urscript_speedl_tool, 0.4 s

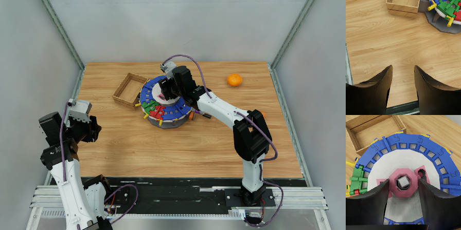R -41 771 587, -55 50 67, 77 0 64, 50. L -324 724 371, 20 54 82, 97 1 -25, 39. Camera 941, -2 86 50, 100 2 0

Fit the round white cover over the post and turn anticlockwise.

speedl(in_tool([-0.007, 0.001, 0.003, 0.00, 0.00, 0.00]), a=5) # right
rq_move(155) # right
speedl(in_tool([0.000, 0.000, 0.000, 0.00, 0.00, 0.00]), a=5) # left
rq_move(140) # left
